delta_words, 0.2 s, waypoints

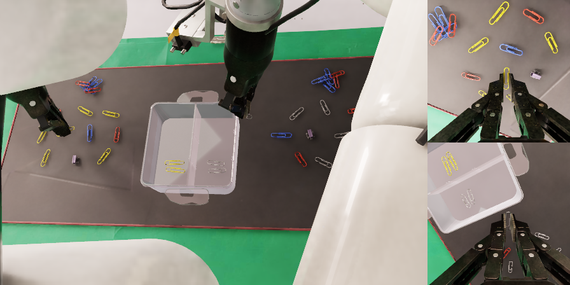R -92 780 429, -19 98 2, 49 8 87, 7. L -398 826 446, 1 100 -1, 40 -1 -92, 7. Camera 865, -15 89 43, 99 17 0

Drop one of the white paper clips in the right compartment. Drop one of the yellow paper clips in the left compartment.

R left 47 down 14 away 1 tipleft 1 close 7 L right 18 up 15 ccw 1 close 7
